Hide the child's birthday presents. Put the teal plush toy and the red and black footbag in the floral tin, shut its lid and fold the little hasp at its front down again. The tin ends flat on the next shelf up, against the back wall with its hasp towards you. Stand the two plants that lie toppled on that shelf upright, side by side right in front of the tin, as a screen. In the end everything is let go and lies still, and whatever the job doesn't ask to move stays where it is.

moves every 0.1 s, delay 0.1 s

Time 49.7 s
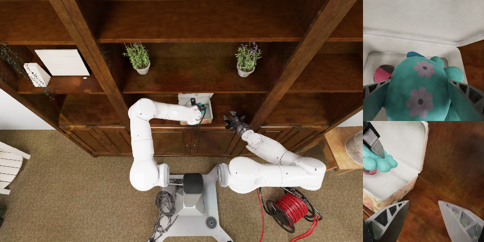C561 R577778416464537586582469548046e637702297 L526787432513575565597478506070e455685361

L509527507
L510532505
L504518504
L500514505
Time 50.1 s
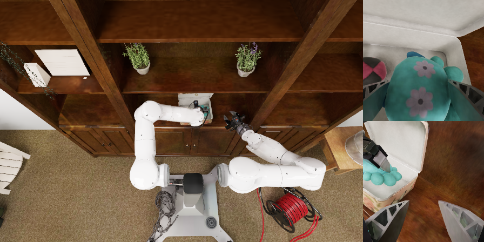C561 R577778416464537586582469548046e637702297 L530796433514576564597477506070e460692363

L499515506
L498518503e509506501
L498513504e509503500
L497510504
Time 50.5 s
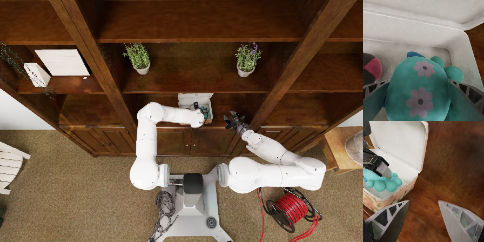C561 R577778416464537586582469548046e637702297 L531802435514576564597477506070e462696363

L497509504
L499508502
L499506503
L499506503
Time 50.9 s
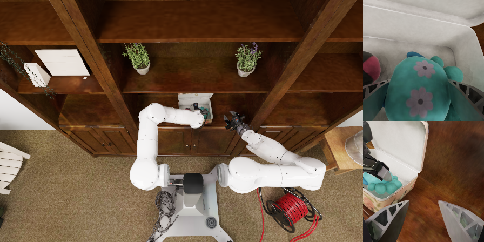C561 R577778416464537586582469548046e637702297 L530805436513576564597477507070e464698363

L499507502
L499505501
L499502501e505497500
Le504496500
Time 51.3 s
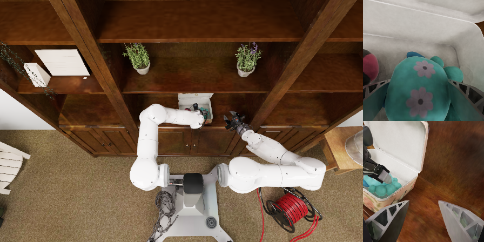C561 R577778416464537586582469548046e637702297 L530808436514576564597477507070e465699363

L499499502
L498499502
L498499502
hold
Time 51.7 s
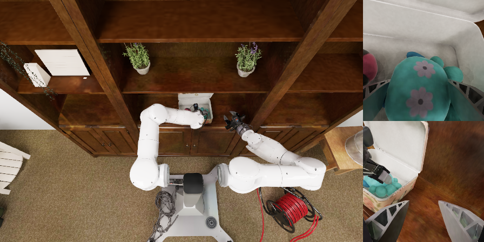C561 R577778416464537586582469548046e637702297 L531808436514576564597477506070e466698363

hold
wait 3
L500500500500500500517
L500500500500500500517
L500500500500500500514
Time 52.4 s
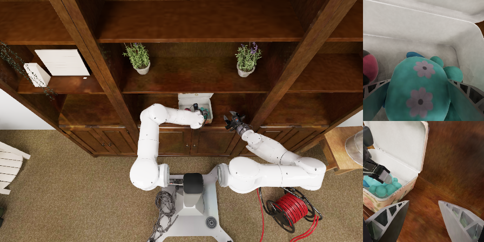C561 R577778416464537586582469548046e637702297 L530808436514575564597477506077e466698363

hold
hold
hold
hold
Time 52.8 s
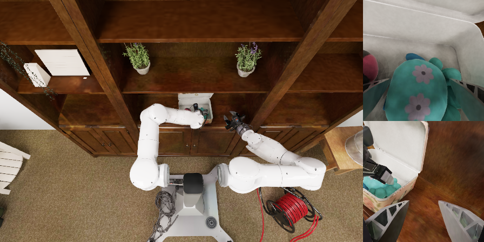C561 R577778416464537586582469548046e637702297 L530808436514575564597477506085e465697363

L498482494
L497465487
L500455484
L500457481
L490457490503506501500
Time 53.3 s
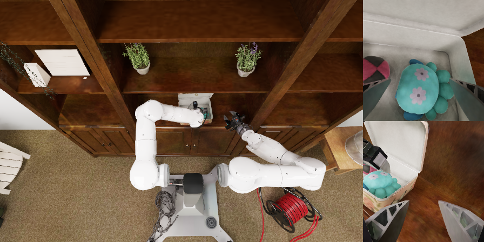C561 R577778416464537586582469548046e637702297 L528794432513575565597478507085e460688362

L481457498507511503500e463473489
L472458502510513504500e458474485
L470459500511513504500
L471463499513511504500
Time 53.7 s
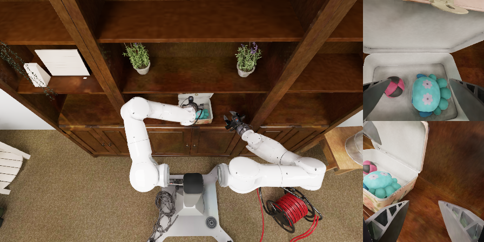C561 R577778416464537586582469548046e637702297 L520775432520568571598482490085e447676356

L473470496514510504500
L481480494515507503500
L485487495517504503500
L492497494517502503500
